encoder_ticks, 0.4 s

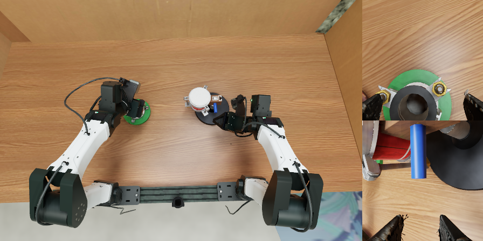R joints -6 77 37 -32 -44 10, 261 -165 109, 32 66 -68, -3 -71 -70, 29. L joints -10 81 46 -16 7 10, 358 163 129, 60 -23 -77, -39 -92 -2, 75. Camera 4 -19 907, 32 0 -95, -3 -100 -1
1975,2919,2472,1685,1552,2164,29,1938,2971,2577,1865,2131,2167,75

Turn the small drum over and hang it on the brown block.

1975,2918,2472,1686,1551,2164,30,1956,2970,2512,1943,2098,2118,74
